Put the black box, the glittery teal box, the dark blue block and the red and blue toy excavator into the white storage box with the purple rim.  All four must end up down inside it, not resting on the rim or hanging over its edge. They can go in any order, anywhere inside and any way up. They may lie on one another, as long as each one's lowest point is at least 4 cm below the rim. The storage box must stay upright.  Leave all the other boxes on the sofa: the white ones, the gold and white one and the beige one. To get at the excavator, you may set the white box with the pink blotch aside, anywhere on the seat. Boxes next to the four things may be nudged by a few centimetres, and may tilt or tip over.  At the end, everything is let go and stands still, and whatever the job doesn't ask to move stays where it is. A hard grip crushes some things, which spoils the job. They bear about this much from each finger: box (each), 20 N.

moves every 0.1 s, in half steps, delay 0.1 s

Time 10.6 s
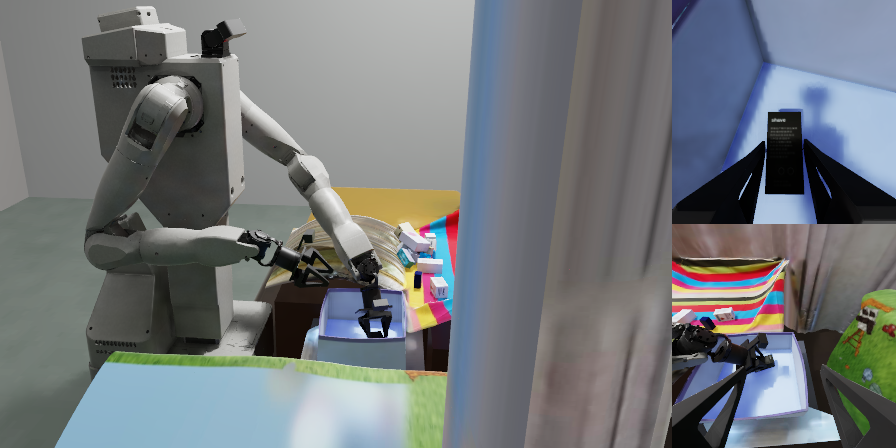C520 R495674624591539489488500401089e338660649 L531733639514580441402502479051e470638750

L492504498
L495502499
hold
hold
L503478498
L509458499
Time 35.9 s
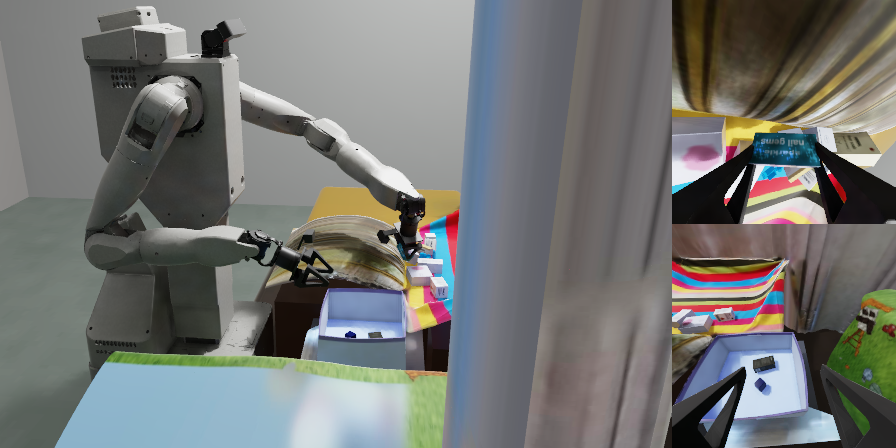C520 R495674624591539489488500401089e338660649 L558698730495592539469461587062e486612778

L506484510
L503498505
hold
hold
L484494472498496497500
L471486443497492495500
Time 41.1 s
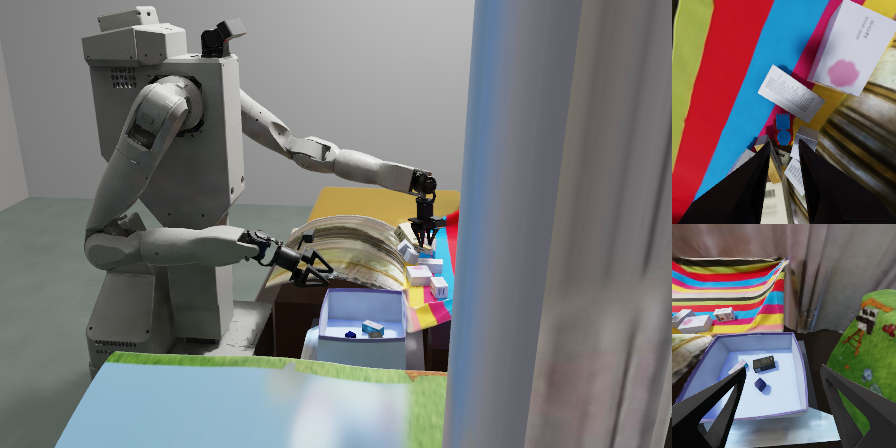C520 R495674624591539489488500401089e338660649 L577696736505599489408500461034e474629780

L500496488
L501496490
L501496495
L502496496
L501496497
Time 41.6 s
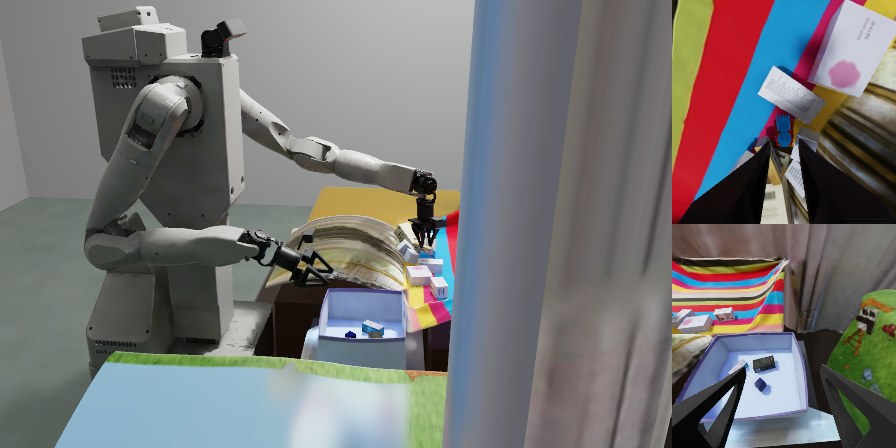C520 R495674624591539489488500401089e338660649 L577696735505599489408500461034e474629779

hold
hold
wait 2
L503520498
L507540496
L502546492
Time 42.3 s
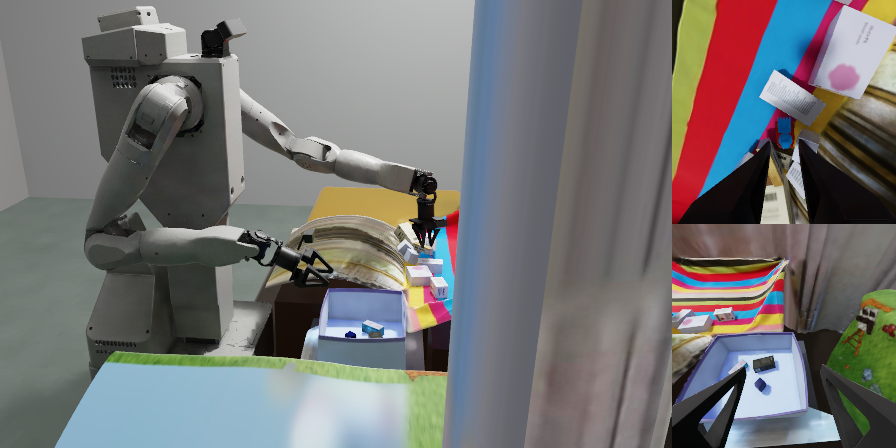C520 R495674624591539489488500401089e338660649 L578697734506599488408501462034e474629778

L498540492
L498530497
L498526497
L497516499500498500495
L496510500500498500495
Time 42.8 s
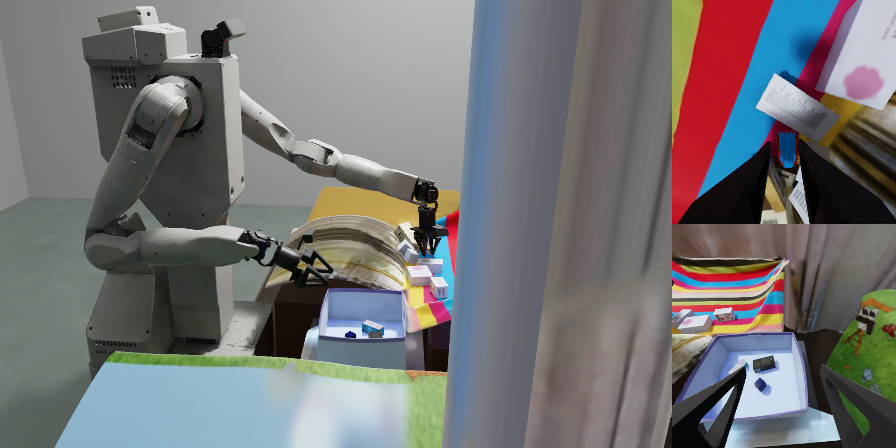C520 R495674624591539489488500401089e338660649 L579704733506599488408501462033e475630773

L496506500500500500490
L497506502500500500490
L498504504500500500490
L498504504500500500491
L498504501500500500495
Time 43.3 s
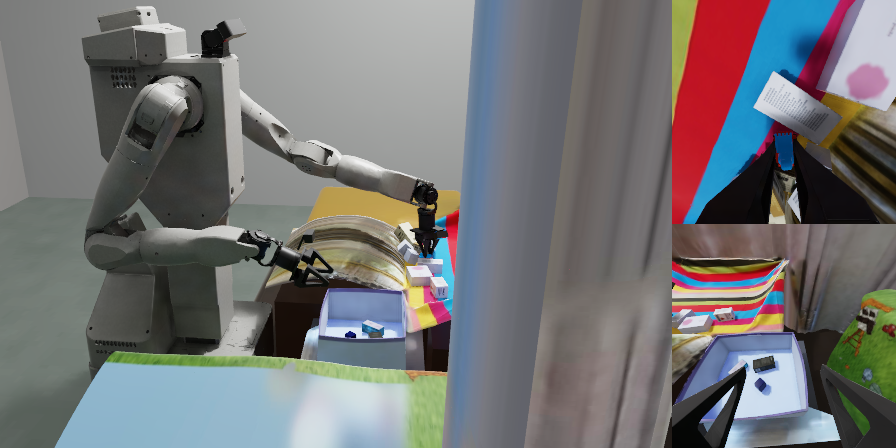C520 R495674624591539489488500401089e338660649 L579705733506599488408501461021e475630773

L498504501501500502495
L501498497501500502495
L506490494500500500505
L510482489
L510476485
L512462486
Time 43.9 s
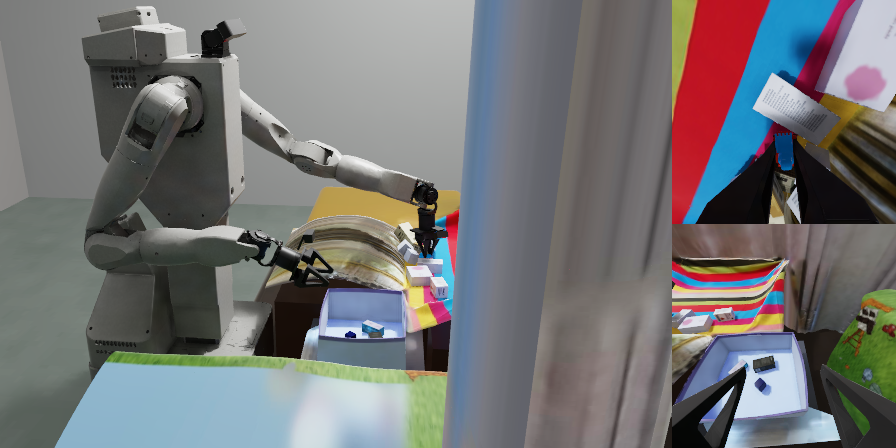C520 R495674624591539489488500401089e338660649 L579704733505599488408500461020e475630773

L513450490
L510438494e505492509
L509428492e504490511
L509454499
L505480504
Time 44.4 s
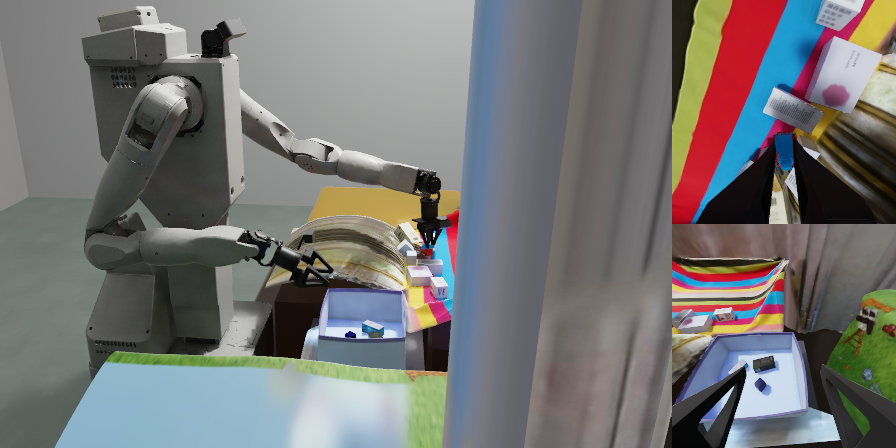C520 R495674624591539489488500401089e338660649 L580693728505599487408500462020e476629773

L502494503
L503496505
L503498505
L502496503
hold
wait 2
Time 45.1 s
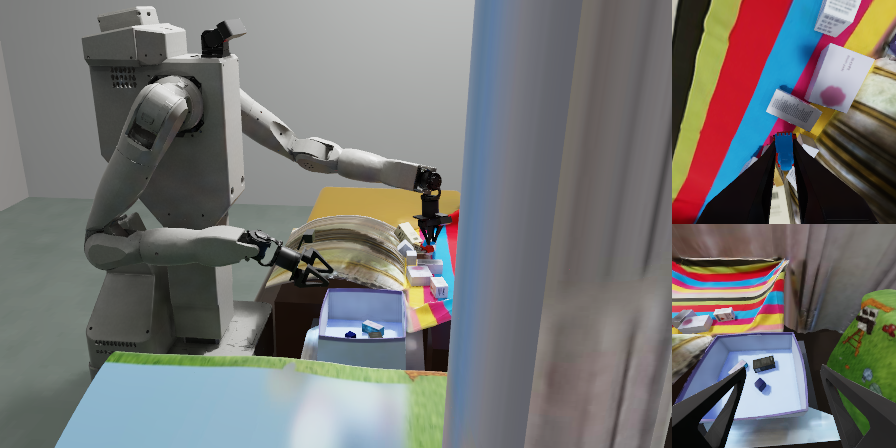C520 R495674624591539489488500401089e338660649 L581691728506599487408500462020e476628774

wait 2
L486472485498506497500
L474442471498512492500
L443440443496522489500
L418460421495526491500
L397488405496530493500
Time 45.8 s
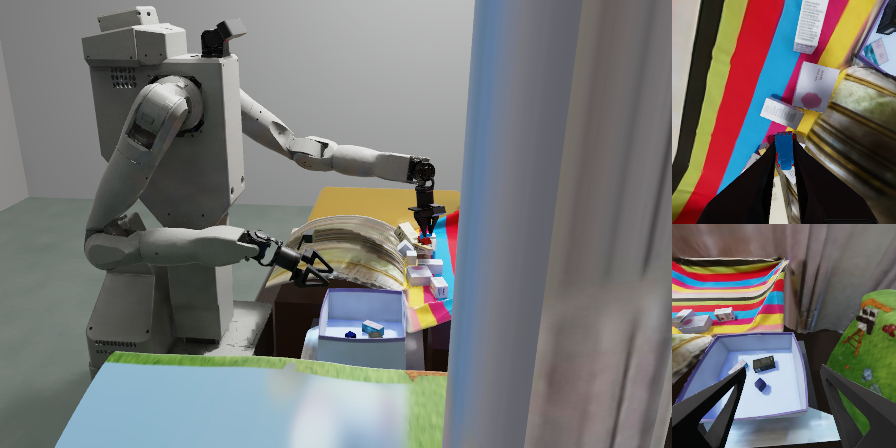C520 R495674624591539489488500401089e338660649 L574680721510598483404505471020e473630780

L392508404497532495500e455546503
L394516403498534497500e459546489
L392520396495534499500
L398516391495532499500
L399518392496532500500
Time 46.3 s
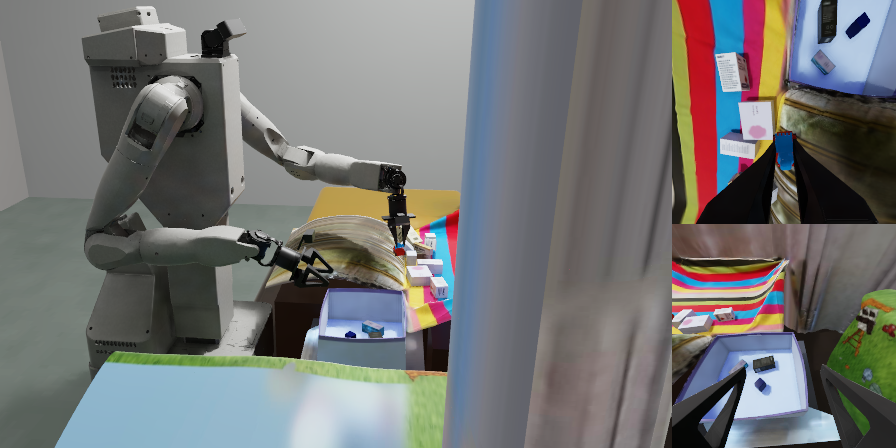C520 R495674624591539489488500401089e338660649 L548683699508598479400507497020e464638782

L402524397497530502500
L402528397497526502500
L401542398498524504500
L401548398497522506500
L412568406496518509500e460544433
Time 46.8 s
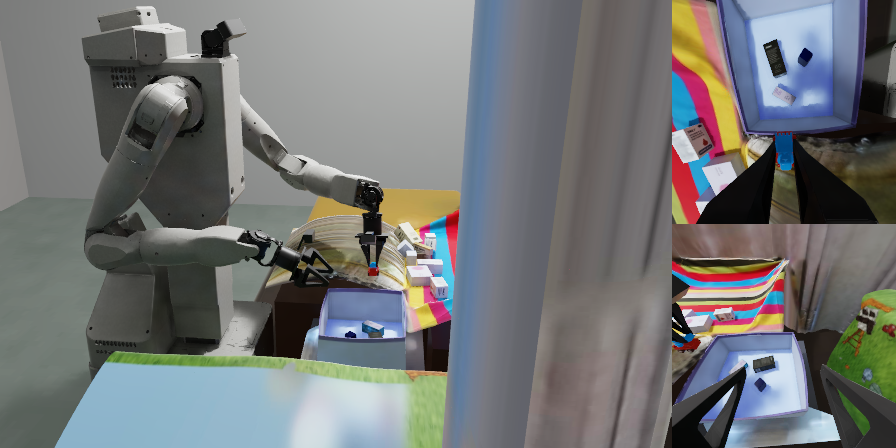C520 R495674624591539489488500401089e338660649 L525690675500597477402505520020e459645773

L422584416496514509500e453546428
L442612441499510510500
L460626463500508512500
L481614483500504507500
L492596495
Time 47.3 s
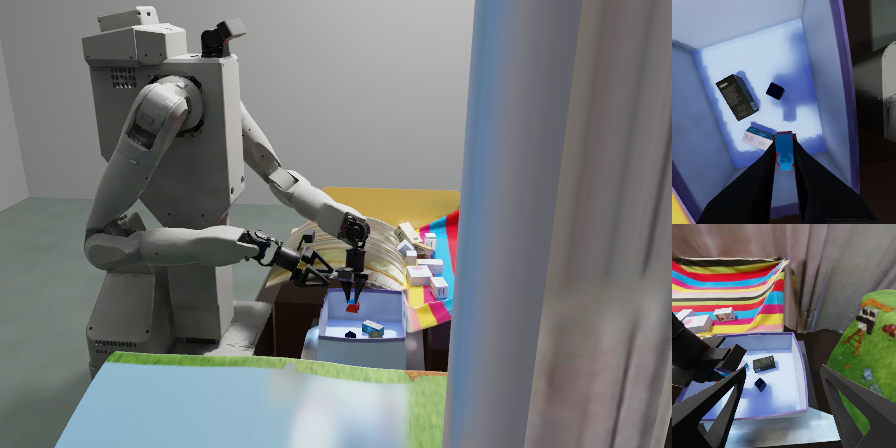C520 R495674624591539489488500401089e338660649 L511715659492597476405499532020e451653759

L496566498
L496546493
L497528488
L498518485
L498508489498500501522
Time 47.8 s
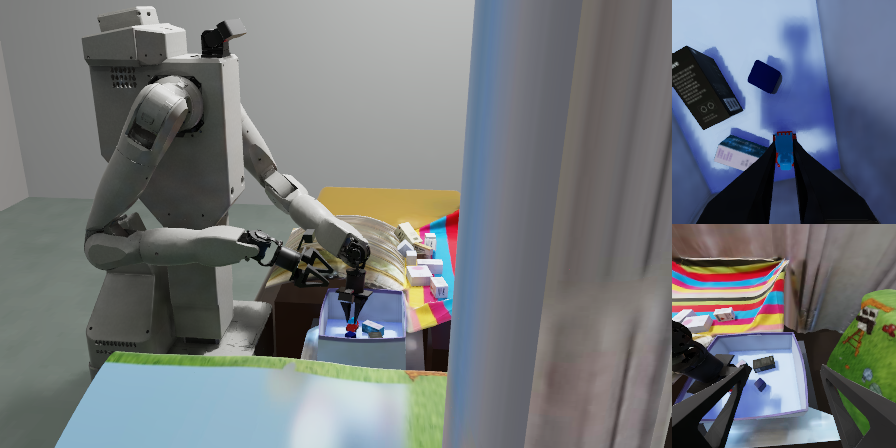C520 R495674624591539489488500401089e338660649 L511730661491597478405498531020e448655755

L498498492498500501522
L500496496498500501515
L500498496
L501498497
L500498496
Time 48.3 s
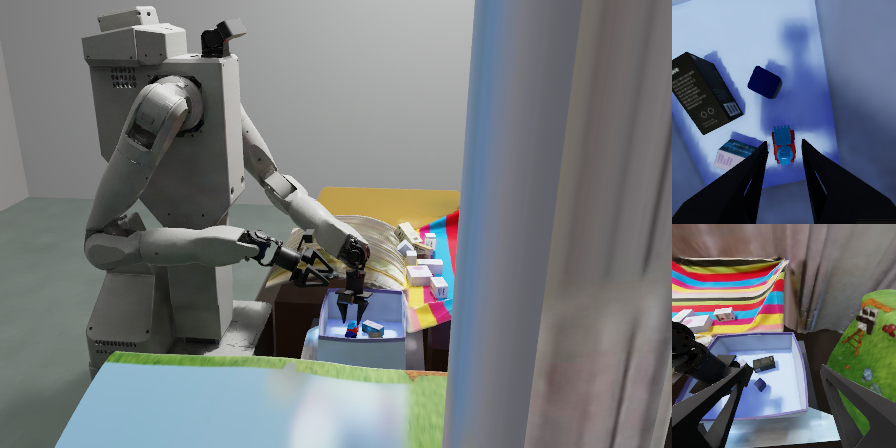C520 R495674624591539489488500401089e338660649 L511730660491597477405498531041e447656754

L500498496
L500498496
L500498496
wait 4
L504482500
L510462501
L511436503
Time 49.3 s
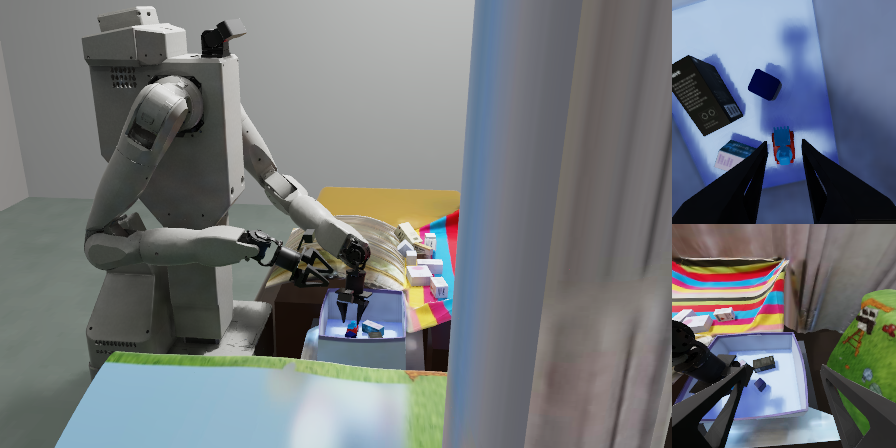C520 R495674624591539489488500401089e338660649 L510729660489597477405497532041e448655755

L512412500
L519396509500498496535
L524392516501498497535
L525410518501500497525
L525430515500500496508
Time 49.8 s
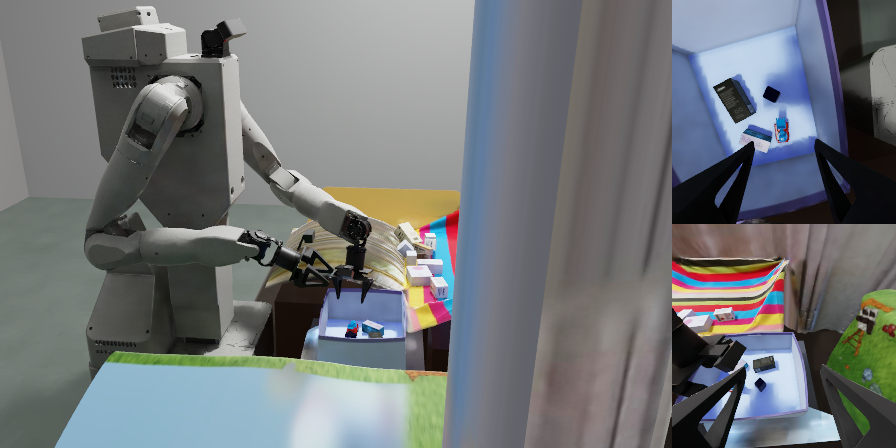C520 R495674624591539489488500401089e338660649 L510707659488596476405496532074e452652759

L519454512
L514470512
L509486511
L507496508
L504500507
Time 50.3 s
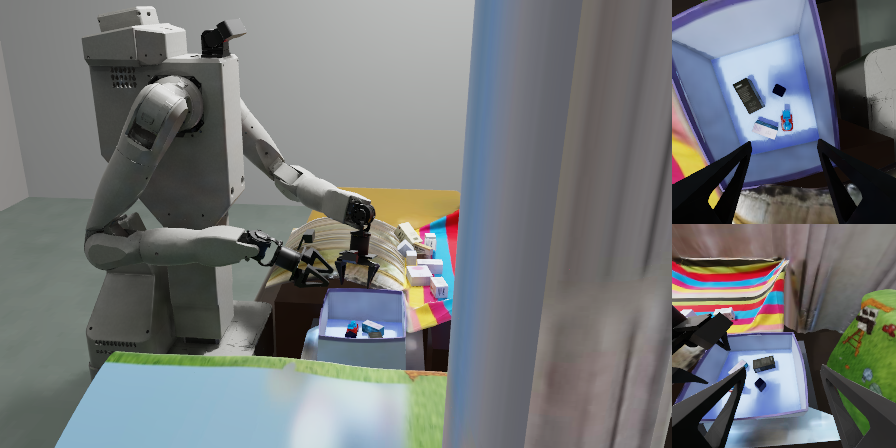C520 R495674624591539489488500401089e338660649 L513698660489596475405498532079e456649762

L503500505
L503500505
L503500505
L503500505
hold
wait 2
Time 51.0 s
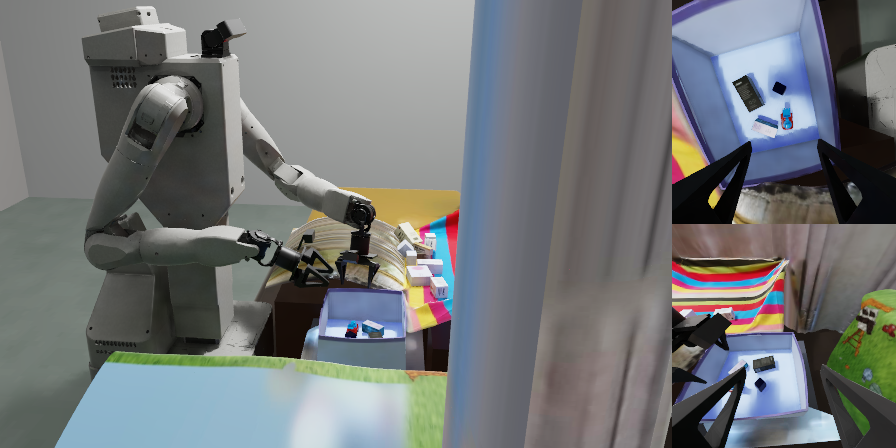C520 R495674624591539489488500401089e338660649 L513698661490596476405498532079e456649762

hold
hold
hold
hold
hold
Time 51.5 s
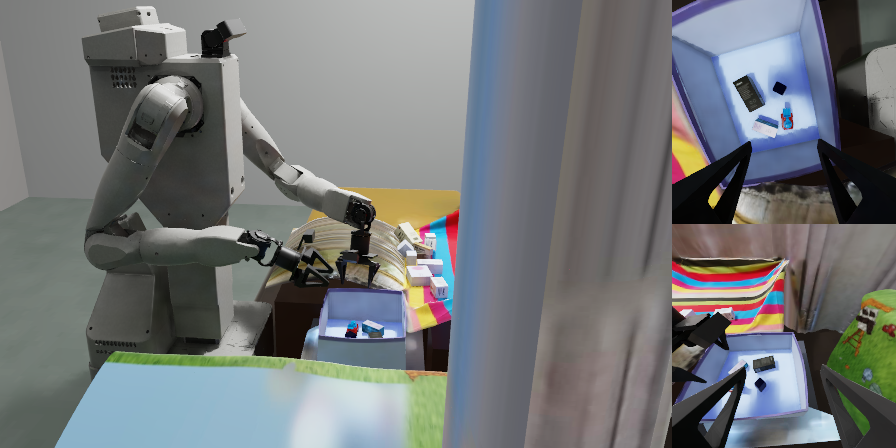C520 R495674624591539489488500401089e338660649 L514698661490596476405498532079e456649762

hold
hold
hold
hold
hold
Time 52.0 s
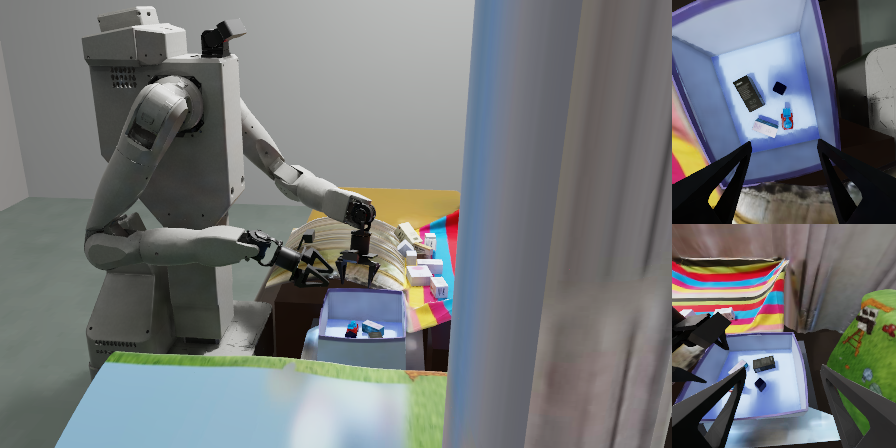C520 R495674624591539489488500401089e338660649 L514698661490596476405498532079e456649762

hold
hold
hold
hold
hold
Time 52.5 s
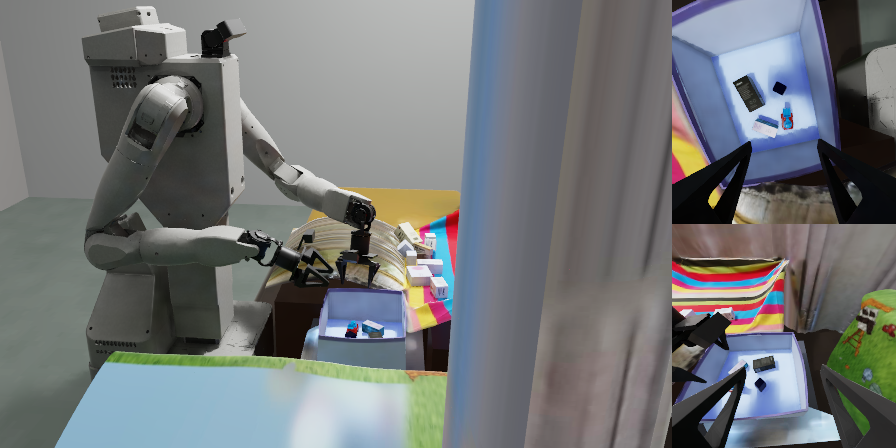C520 R495674624591539489488500401089e338660649 L514698661490596476405498532079e456649762

done
